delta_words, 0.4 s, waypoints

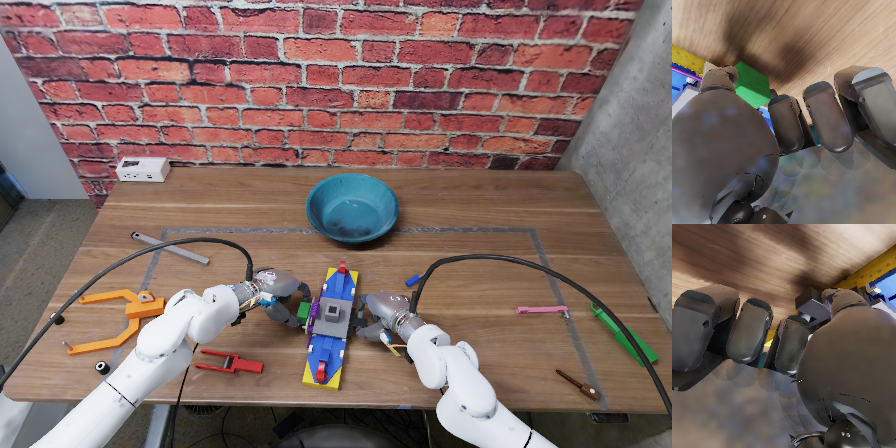R 54 857 449, -46 88 11, -19 2 -98, 19, tips -17 -142 245, -16 -170 246, -3 -137 150, 18 -140 143, 34 -151 127. L -84 849 474, 27 96 -6, 17 1 99, 37, tips -47 143 238, -47 190 238, -19 146 142, 0 150 131, 19 159 122. Camera 890, 0 75 66, 100 0 0

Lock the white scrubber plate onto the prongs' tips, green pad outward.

R left 1 near 1 tipaway 0 close 19t500500500i500501500m500500500 L down 2 tipaway 0 close 37t500500500i500500500
